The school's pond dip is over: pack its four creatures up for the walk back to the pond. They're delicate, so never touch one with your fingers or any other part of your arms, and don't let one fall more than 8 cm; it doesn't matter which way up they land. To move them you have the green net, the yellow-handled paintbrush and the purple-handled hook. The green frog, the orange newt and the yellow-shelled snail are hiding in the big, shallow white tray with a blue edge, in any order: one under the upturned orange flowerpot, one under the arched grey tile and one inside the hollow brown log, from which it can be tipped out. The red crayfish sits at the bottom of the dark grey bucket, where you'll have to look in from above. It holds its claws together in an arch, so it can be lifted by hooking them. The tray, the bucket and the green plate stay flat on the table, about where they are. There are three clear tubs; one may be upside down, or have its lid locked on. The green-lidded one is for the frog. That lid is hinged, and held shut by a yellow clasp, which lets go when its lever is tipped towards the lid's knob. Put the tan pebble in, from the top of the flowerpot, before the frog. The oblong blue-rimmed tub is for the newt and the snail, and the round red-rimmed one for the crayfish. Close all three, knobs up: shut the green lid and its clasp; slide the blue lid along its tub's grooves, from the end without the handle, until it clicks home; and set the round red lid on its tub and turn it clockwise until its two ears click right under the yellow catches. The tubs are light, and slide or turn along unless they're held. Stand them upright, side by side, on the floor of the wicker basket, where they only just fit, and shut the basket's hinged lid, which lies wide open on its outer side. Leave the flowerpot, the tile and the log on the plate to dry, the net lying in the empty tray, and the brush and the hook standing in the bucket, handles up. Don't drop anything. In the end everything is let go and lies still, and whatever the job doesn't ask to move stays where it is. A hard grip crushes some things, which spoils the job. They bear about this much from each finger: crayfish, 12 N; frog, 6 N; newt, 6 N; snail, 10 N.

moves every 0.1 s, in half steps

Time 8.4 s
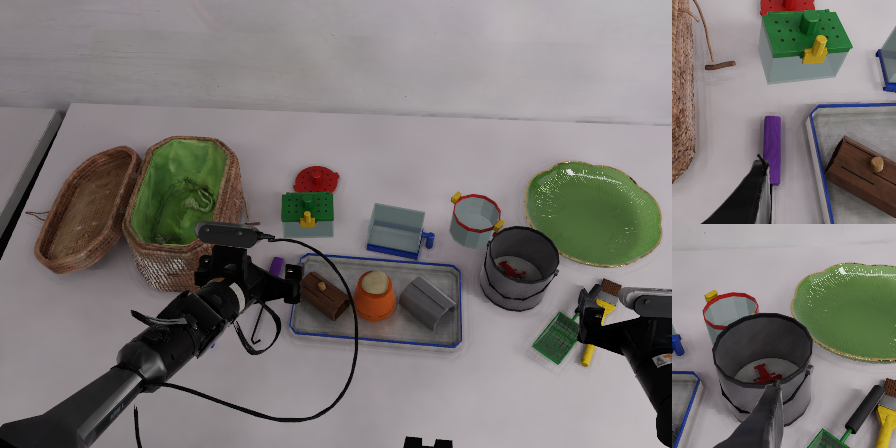C552 R590686365499539592600503500088 L475698387527560575596487476100

R443460486506466506500 L567530545483508509500
R435456484509462507492 L567530545485506509500
R433454485508464505492 L569530545487506511500
R439458482506466504495 L569532543487504509500
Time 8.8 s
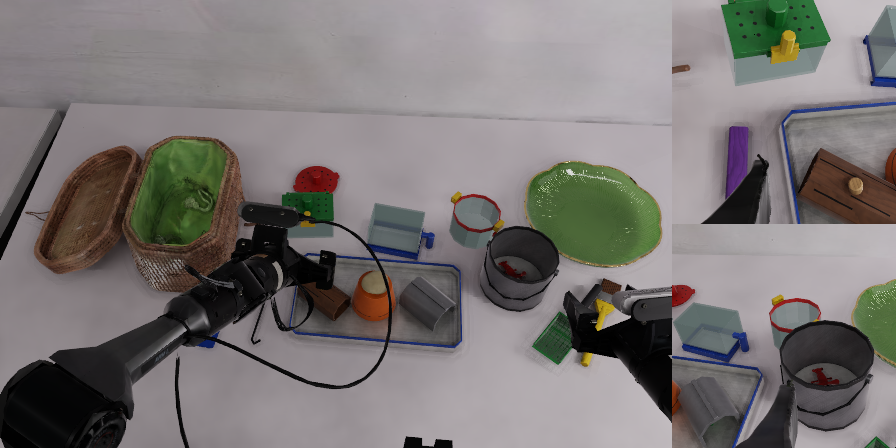C552 R581680363480536591598507519079 L486703395527567569596490473100

R439458482506466506491 L567530545491504511500
R438460480506466506492 L569530545493502511500
R438460480506466506500 L567530543495502510500
R436460478506466506492 L567530545495500508500
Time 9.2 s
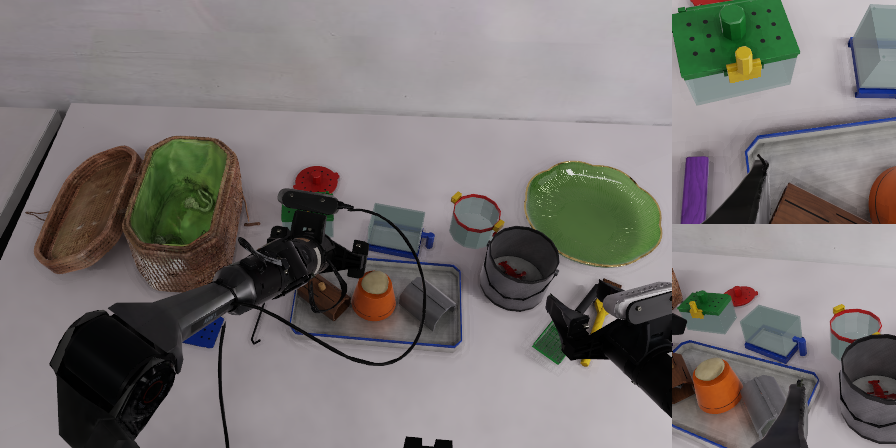C552 R572675359463534587593510536069 L497708402524571566596493472100

R436460478504466506492 L567530545497500508500
R436460480504466506495 L567530545499500508500
R436460478504466506491 L567530545500498506500
R434462480505466508492 L567528545502496506500
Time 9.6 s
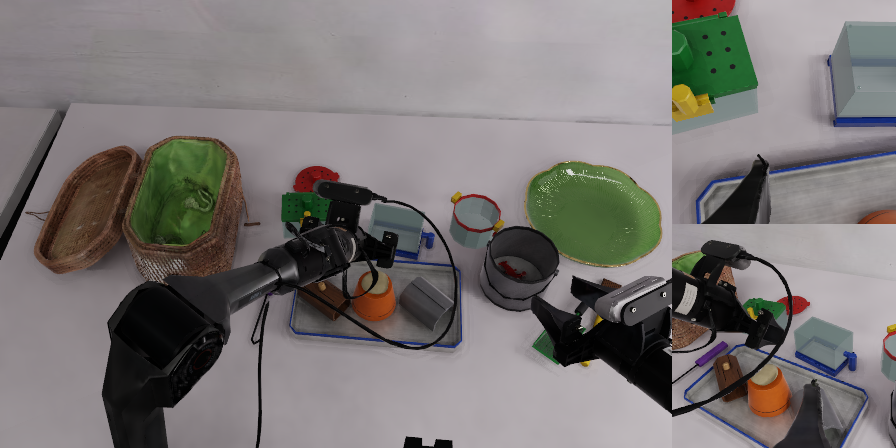C552 R563669356448530580585510551058 L508713410521573565596496472100

R436466480503466508500 L565528544502496506500
R439466482503466508491 L567528543504496506500
R439466482503466508492 L567528545506496504500
R439466482503466508500 L565526546506494504500
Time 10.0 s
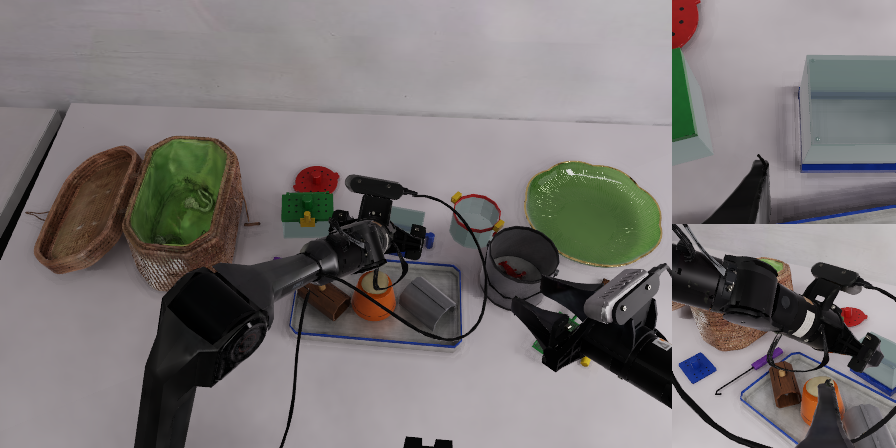C552 R553664352434526570575512565048 L519718418519571567597499474100

R436464480503464508492 L544518529504496504500
R438462480503464508491 L521508513
R443466482503468508495 L506502502
R461476487502478506500
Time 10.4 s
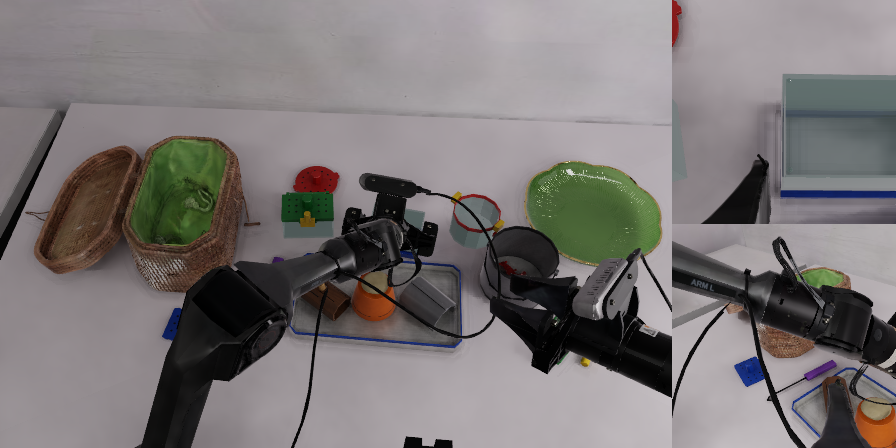C552 R545659349422522558562514577040 L523720421517571568597500475100

R467480490502482504492
R469482492502484504492
R470482494500484504500
R474484496500486504500
